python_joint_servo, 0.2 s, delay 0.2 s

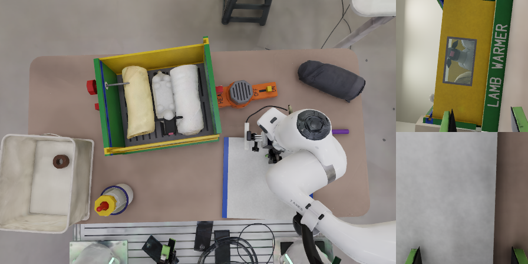R joints -46 9 65 -134 -9 131 -61, 449 -245 8, -12 1 -99, 99 -4 -12, 77. L joints -71 10 -45 -162 78 78 -93, 135 98 72, 98 -21 2, -3 -21 -98, 50. Camera 451 -5 845, 6 1 -100, -2 -100 -1
right.servo_j([-0.804, 0.160, 1.132, -2.340, -0.159, 2.293, -1.057])
right.gripper.move(0.077)
left.servo_j([-1.246, 0.180, -0.778, -2.825, 1.354, 1.369, -1.617])
left.gripper.move(0.050)

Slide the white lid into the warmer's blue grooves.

right.servo_j([-0.792, 0.179, 1.119, -2.341, -0.181, 2.303, -1.041])
left.servo_j([-1.295, 0.333, -0.776, -2.770, 1.395, 1.286, -1.550])
